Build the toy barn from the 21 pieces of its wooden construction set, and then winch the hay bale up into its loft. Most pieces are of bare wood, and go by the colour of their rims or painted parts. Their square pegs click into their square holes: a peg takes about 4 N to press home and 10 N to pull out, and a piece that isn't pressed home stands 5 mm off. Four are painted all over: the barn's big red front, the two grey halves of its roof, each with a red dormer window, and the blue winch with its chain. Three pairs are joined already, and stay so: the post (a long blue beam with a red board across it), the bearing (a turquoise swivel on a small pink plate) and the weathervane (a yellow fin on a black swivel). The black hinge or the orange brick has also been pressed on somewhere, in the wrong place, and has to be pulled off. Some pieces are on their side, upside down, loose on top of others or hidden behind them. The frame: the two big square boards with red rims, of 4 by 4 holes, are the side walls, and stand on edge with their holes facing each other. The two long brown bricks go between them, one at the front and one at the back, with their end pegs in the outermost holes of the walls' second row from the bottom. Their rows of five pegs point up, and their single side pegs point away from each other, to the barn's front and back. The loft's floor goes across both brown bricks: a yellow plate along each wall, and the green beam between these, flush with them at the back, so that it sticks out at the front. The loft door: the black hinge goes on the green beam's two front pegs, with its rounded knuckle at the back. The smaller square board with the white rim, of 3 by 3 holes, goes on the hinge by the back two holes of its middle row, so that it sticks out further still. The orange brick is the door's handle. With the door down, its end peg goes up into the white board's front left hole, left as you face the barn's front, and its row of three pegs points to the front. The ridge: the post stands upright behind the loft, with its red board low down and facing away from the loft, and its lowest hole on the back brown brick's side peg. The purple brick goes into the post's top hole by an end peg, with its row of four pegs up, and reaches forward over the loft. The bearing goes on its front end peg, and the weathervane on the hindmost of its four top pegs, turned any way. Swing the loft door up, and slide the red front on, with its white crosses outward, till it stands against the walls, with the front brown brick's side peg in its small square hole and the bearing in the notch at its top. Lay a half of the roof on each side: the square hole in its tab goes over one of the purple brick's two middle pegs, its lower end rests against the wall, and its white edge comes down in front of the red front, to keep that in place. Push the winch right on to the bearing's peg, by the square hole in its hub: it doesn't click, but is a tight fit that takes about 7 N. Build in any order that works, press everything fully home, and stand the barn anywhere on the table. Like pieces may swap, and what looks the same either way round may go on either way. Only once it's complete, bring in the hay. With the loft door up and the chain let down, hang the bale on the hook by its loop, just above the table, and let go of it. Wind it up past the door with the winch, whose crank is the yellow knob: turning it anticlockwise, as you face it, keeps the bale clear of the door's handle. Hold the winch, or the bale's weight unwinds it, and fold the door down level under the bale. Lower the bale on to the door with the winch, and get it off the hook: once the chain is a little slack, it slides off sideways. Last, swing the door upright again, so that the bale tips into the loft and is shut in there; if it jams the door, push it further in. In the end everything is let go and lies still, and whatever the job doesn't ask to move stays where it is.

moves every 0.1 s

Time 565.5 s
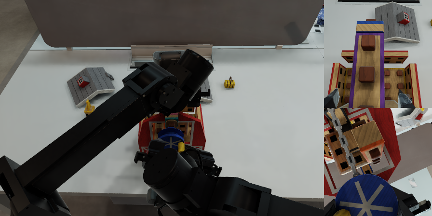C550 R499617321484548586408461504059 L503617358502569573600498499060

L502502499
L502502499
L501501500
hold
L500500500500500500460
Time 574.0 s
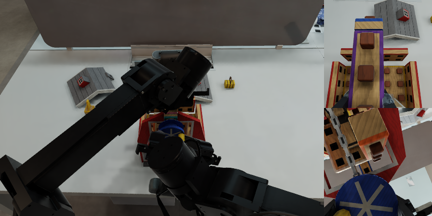C550 R499617327484546587407463502059 L502617358504571571600497498031

R516494514505510500490 L511518465484510502490
R516496514505510499490 L513517464484511501490
R516496514505510499490 L514516463484512500490
R516496514505510499490 L514516463484511500490
R516495514505509499490 L514516463484511500490
R516495514505509499490 L514516463484512500490
R516495514505509499490 L514516463484512500490
R516495514505509499490 L514516463484512500490
R516495514505509499490 L514516463484512500490
R516495514505509499490 L514516463484512500490
R516495514505509499490 L514517463484512500490
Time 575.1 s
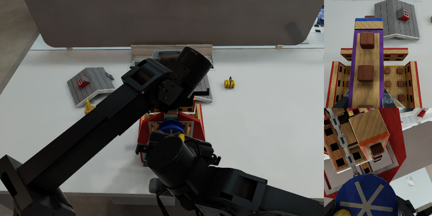C550 R499617327484546587407464502059 L502617358503571570600497498031

R516495514505509499490 L514516463484512500490
R516495514505509499490 L514516463484511500490
R510497507502505500490 L511513471488509500490
R506498502500502500490 L509511477491507500490
R503499499499500500490 L507509482493506500490
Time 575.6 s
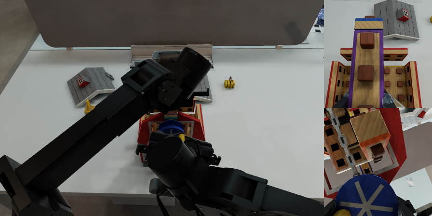C550 R500617327484546587407464502059 L502617358504571571600497498031

R502499499 L507508482493506501490
R502499501 L506507486494504501490
R502499501 L504506489496503501490
R502499501 L503505492497502501490
R502499501 L502504495498502501490
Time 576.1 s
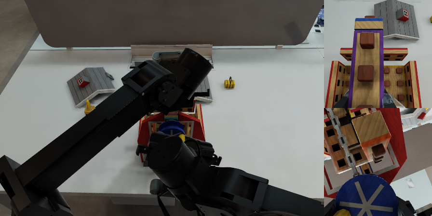C550 R500617327484547587406465502059 L503617358504570571600497498031

R502499501 L501503497499501500490
R502499501 L500502499500500500490
L499501500
hold
hold
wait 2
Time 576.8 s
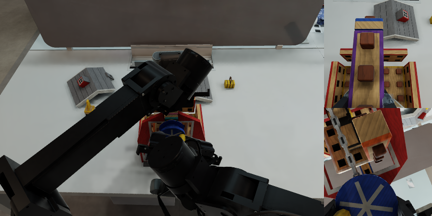C550 R500617327484547587407465502059 L503617358504570571600497498031

R500499500500500501514 L500501500500500501530
R500500499499500501513 L500500501500500500530
R499501499499500500510 L500491493500499500524
R493511494496496498500 L500482485500499499505
R492514493495495498500 L494475478
